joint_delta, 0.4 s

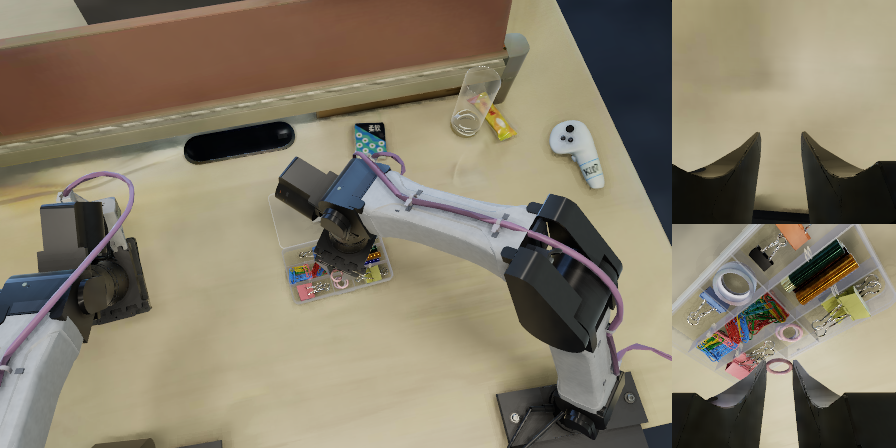R joints 48 119 91 -59 6 81, 258 -3 55, 11 -3 -99, -56 -83 -4, 19. L joints -3 70 48 -46 -4 -8, 241 303 109, 39 4 -92, 11 -99 0, 30. Camera 3 43 868, 38 -6 -92, -16 -99 0

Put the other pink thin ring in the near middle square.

R506522485507514502488 L500500500500500500501
